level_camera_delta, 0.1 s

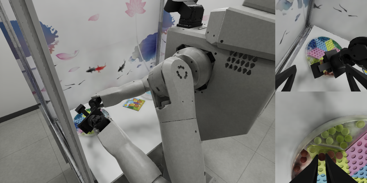R -290 792 726, -12 99 -7, -98 -11 18, 13. L -284 600 609, -60 46 65, 56 -34 76, 89. Camera 830, 0 56 83, 100 0 0

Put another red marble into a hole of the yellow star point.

R498501499500499500497 L498499499500499501501
